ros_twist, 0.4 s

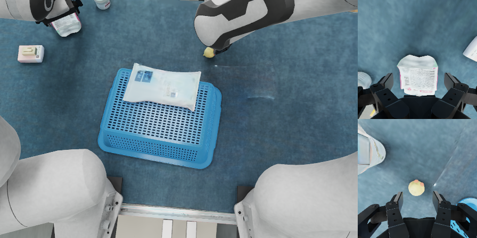R 481 -70 78, 1 1 -100, -86 -50 -1, 50. L 535 408 76, 15 13 -98, -55 84 2, 85. Camera 1 2 804, 30 2 -95, 7 -100 0

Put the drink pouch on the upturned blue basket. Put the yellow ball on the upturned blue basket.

right_twist: {linear: {x: 0.000, y: -0.001, z: -0.001}, angular: {x: 0.00, y: 0.00, z: 0.00}}
right_gripper: {position: 0.050}
left_twist: {linear: {x: 0.001, y: 0.000, z: 0.000}, angular: {x: 0.00, y: 0.00, z: 0.00}}
left_gripper: {position: 0.085}
